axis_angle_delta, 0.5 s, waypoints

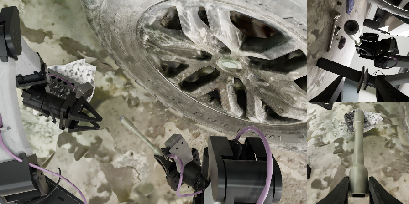R 244 53 232, 10 87 -48, 96 -21 -18, 21. L 220 246 256, 22 -96 -17, 35 -8 93, 35. Camera 68 -33 1138, 30 19 -93, 54 -84 0

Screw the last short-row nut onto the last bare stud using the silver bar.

right position: 3.5 -3.2 7.4; rotation: -0.24 -0.20 -0.95 49.2; gripper: 0.0
left position: 3.6 3.1 14.9; rotation: 0.90 -0.13 -0.41 38.1; gripper: 3.6
